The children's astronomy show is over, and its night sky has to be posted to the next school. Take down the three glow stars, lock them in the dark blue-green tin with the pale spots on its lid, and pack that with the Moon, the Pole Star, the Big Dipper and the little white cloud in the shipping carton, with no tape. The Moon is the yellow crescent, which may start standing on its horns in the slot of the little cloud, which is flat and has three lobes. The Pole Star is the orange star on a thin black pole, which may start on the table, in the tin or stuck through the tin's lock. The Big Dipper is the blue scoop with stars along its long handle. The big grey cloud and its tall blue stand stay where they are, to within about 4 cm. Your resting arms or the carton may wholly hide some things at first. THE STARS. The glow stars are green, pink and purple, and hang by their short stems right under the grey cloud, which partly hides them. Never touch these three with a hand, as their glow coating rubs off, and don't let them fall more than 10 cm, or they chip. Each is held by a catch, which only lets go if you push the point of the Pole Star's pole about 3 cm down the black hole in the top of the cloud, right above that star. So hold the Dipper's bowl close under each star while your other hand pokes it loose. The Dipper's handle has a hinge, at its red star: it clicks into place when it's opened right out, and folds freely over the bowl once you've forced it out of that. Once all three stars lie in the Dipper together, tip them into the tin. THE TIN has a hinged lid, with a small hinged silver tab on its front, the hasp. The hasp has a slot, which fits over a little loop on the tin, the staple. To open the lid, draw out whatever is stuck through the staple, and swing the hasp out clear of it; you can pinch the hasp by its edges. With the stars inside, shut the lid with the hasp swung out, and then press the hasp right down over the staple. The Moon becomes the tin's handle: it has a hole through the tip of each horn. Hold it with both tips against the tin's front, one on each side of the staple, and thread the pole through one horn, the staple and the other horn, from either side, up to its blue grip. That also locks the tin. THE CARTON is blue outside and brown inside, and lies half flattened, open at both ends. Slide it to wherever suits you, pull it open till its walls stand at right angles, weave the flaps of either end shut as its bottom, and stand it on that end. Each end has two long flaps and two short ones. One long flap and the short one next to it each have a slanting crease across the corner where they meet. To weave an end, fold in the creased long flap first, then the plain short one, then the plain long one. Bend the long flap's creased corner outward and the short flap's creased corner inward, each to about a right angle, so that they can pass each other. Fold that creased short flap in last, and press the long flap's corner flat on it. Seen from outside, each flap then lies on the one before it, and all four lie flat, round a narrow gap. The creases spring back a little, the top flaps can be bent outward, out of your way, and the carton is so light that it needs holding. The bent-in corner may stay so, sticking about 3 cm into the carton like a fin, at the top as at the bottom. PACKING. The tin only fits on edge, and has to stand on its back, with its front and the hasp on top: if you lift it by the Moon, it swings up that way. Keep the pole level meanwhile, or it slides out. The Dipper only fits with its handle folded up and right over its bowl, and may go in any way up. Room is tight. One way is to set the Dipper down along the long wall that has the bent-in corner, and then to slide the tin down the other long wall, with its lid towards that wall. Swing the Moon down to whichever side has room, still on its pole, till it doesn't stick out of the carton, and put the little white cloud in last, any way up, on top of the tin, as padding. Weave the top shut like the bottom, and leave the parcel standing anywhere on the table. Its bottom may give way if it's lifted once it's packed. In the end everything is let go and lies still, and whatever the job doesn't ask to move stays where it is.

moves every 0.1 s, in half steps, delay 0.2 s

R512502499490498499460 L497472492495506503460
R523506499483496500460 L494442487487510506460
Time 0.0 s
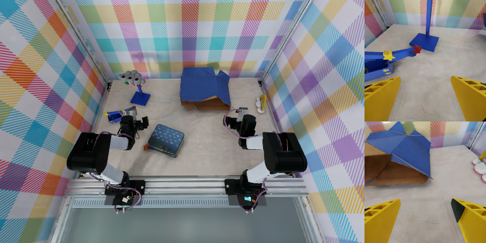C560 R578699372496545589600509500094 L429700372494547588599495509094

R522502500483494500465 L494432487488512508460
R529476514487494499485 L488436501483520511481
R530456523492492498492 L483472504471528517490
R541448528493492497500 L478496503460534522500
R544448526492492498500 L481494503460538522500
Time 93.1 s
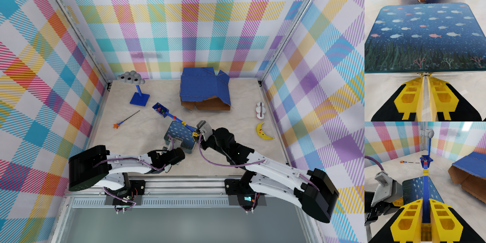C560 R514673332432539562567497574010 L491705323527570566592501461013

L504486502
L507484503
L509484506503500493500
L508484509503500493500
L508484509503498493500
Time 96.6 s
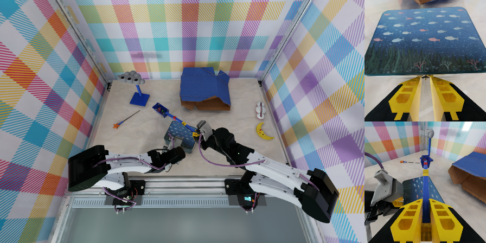C560 R514673332432539562567497574010 L492703324527570566592501462016

L431510501496508508500
L427514499495510511500
L426516497493512512500
L429518495493512512500
L431518494492514510500
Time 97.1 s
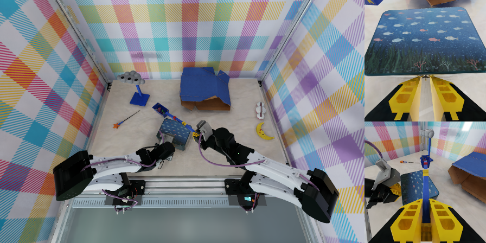C560 R514673332432539562567497574010 L479702327526570566593499464016

L431520491492514510500
L433520490492516510500
L437520489492518510500
L440520490491520508500
L443520490491520508500
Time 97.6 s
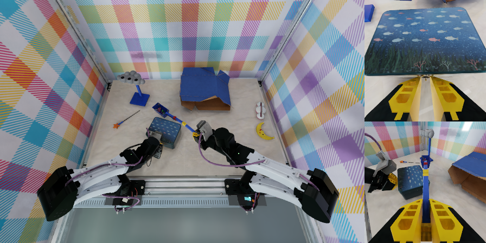C560 R514673332432539562567497574010 L465702329525571566593500464016

L446520488490522507500
L451520487492522506500
L453518488492524503500
L456516489494524502500
L451516492493518500500
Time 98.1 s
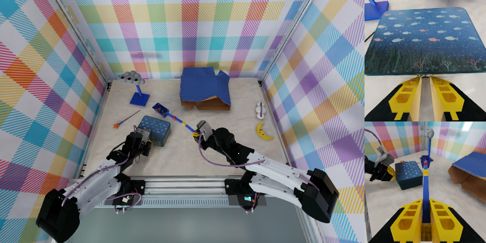C560 R514673332432539562567497574010 L450702332522573565594502466016

L448516494493512500500
L472516490493512500500
L498516482477516506500
L515514476461516510500
L518508476448514513500
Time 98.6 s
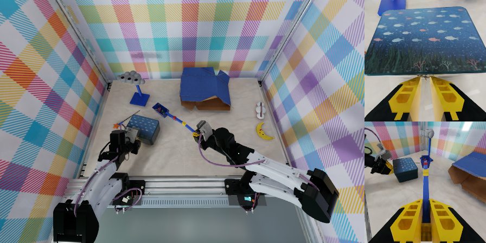C560 R514673332432539562567497574010 L435702334518574565595503470016

L511508473443512516500
L503512464441508520500
L499514460440506519500
L499514455437504521500
L497514449435504522500
